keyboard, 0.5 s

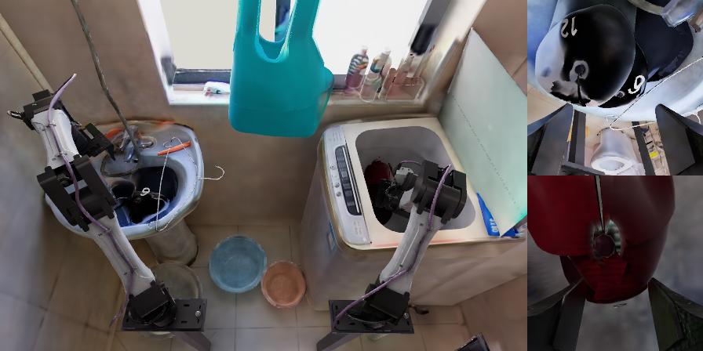R 478 1001 586, 12 69 71, 98 1 -18, 63. L -484 749 548, -7 97 22, 69 -11 72, 87. Camera 1664, 1 82 57, 100 -1 0

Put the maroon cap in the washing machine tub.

R> a2 f59 s4 k1 q1 x37 L> a7 f18 w4 k1 q3 x1
